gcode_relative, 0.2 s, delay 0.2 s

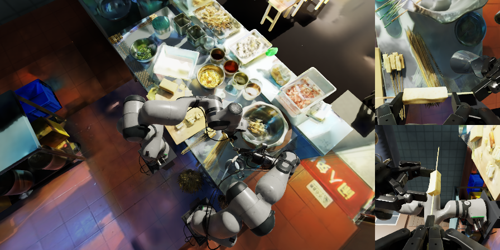R 392 -47 343, -50 86 0, -1 0 -100, 2. L 400 47 350, -1 -17 -99, -8 -98 17, 78. Camera 35 -19 1440, 18 24 -95, 80 -59 0

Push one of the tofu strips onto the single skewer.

T1 G91 G1 X-0.1 Y0.1 Z-0.3 A0.0 B0.0 C0.0 S0.0
T2 G91 G1 X0.1 Y0.8 Z-0.1 A0.0 B0.0 C0.0 S78.0
